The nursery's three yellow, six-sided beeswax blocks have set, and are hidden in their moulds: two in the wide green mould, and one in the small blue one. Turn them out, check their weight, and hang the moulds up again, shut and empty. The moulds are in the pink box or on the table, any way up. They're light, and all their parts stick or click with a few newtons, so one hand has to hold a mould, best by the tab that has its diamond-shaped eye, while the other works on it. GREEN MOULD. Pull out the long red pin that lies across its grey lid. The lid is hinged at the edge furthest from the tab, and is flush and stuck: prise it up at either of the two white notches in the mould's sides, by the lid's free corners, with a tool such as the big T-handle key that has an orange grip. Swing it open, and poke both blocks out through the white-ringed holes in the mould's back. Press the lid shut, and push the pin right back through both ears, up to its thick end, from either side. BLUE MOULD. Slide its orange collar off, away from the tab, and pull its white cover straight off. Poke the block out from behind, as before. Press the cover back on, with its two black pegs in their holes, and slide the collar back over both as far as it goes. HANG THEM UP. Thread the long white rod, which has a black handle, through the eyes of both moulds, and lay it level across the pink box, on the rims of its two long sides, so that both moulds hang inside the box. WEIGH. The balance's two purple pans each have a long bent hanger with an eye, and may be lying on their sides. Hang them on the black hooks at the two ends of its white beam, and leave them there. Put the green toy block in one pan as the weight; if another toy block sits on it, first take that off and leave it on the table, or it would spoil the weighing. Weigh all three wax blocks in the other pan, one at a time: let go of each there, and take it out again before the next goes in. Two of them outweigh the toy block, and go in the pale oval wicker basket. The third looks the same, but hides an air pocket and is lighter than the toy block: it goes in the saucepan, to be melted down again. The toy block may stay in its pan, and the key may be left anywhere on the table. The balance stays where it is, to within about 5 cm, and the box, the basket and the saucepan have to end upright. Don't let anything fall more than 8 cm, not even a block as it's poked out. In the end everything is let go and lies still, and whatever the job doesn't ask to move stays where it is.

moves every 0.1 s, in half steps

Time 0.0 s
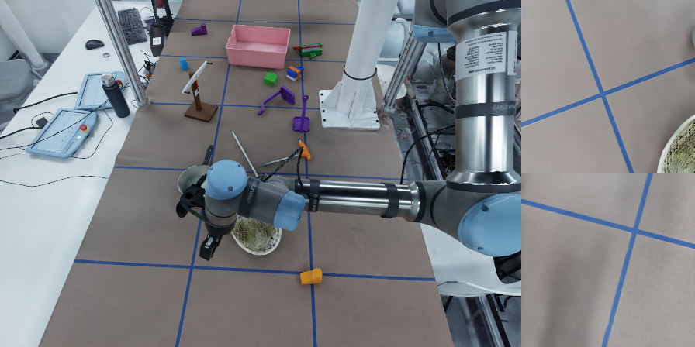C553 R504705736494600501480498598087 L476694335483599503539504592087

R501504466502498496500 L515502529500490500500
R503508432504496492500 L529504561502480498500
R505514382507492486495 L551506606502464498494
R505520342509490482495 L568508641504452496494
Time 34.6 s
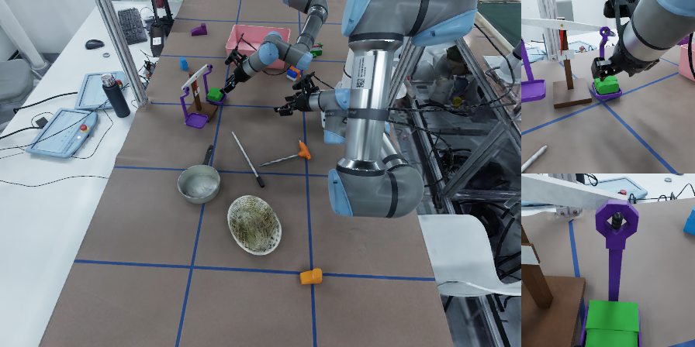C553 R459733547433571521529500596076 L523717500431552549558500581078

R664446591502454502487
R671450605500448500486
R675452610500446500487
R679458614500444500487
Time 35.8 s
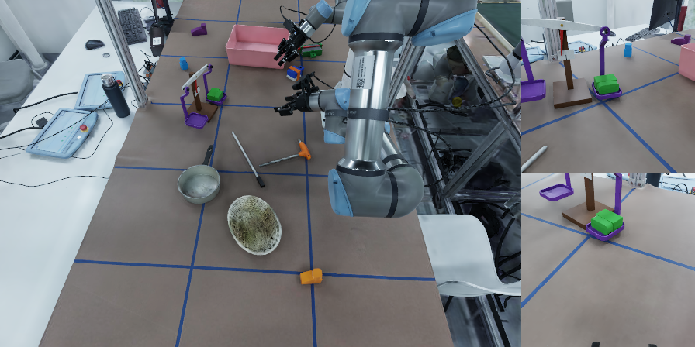C553 R523725586434571474462499593045 L523717500431552549558500581078

R679538616500444500500
R677544616500444500500
R675550620500444500500
R659548609500450500500
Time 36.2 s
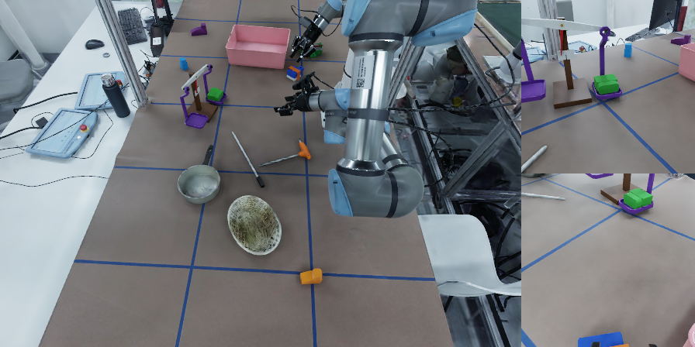C553 R548730601443571457439499579045 L523717500431552549558500581078

R642542600500454500500
R601530574500468500500
R564520549500480500500
R533512529500488500500
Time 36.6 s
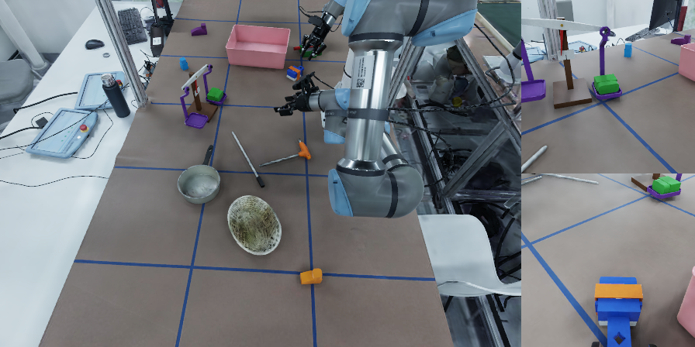C553 R562734610451571449428499569045 L523717500431552549558500581078

R517506515
R506504508
R502502506
R500502504
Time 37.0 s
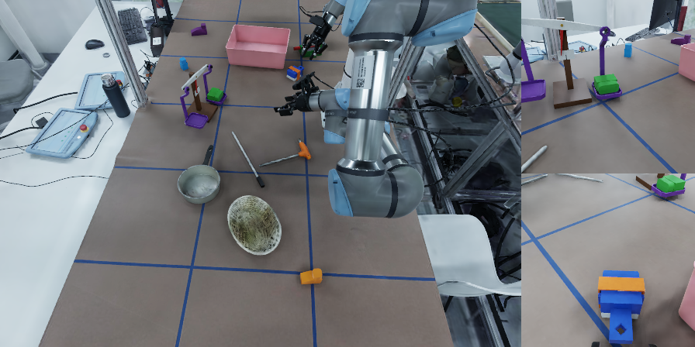C553 R563735611452571448426499568045 L523717500431552549558500581078

hold
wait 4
R489516486
R479530475
R468548463
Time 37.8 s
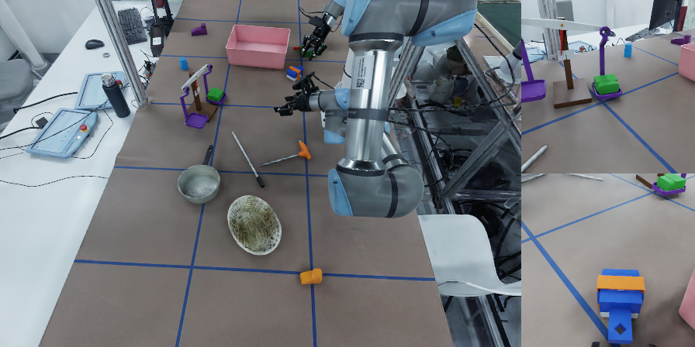C553 R562737611452571448426499568045 L523717500431552549558500581078

R460560454500502500500
R460558456
R462554458
R468544465
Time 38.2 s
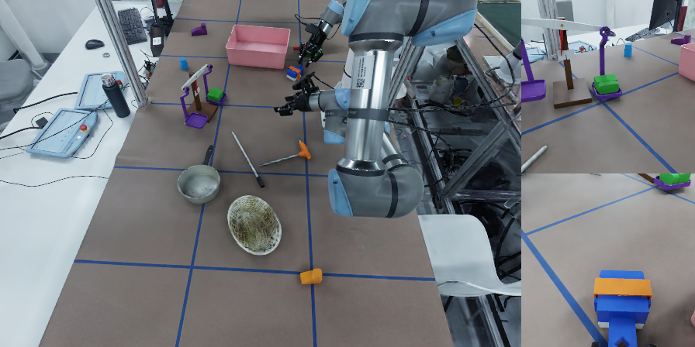C553 R558743606451571449427499568045 L523717500431552549558500581078

R473538469
R481526479
R487516487
R494508492500500500460
